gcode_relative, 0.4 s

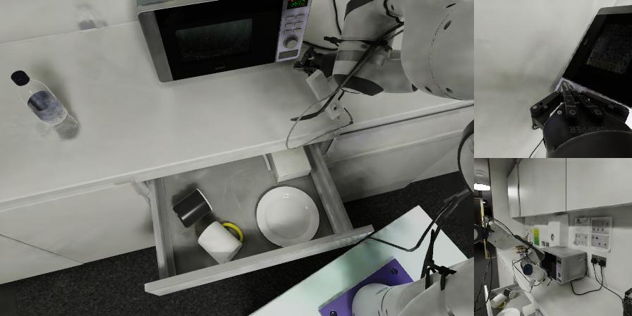R 627 -159 479, 80 15 -58, 50 36 79, 0. Camera 170 305 1118, 40 -23 -89, -50 -86 -1

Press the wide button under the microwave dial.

G91 G1 X7.0 Y-8.1 Z-0.5 A0.8 B-1.4 C-1.6 S0.0
